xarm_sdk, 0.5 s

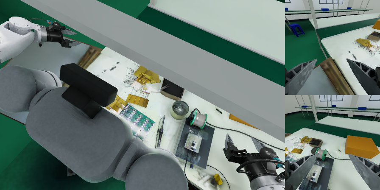R 252 -393 283, 76 33 -55, 39 -92 -1, 82. L 354 503 160, 72 -40 -57, -47 -88 2, 83. Camera 3 -156 820, 35 22 -91, 53 -85 0
right.set_servo_cartesian([252.2, -392.5, 283.3, -178.6, -56.4, 21.6])
right.set_gripper_position(844)
left.set_servo_cartesian([354.0, 503.1, 159.6, 178.3, -55.5, -26.9])
left.set_gripper_position(850)

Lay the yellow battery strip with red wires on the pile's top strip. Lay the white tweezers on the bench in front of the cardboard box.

right.set_servo_cartesian([292.4, -371.3, 252.2, -186.5, -50.2, 35.9])
right.set_gripper_position(740)
left.set_servo_cartesian([345.0, 452.4, 146.2, 178.1, -56.5, -29.0])
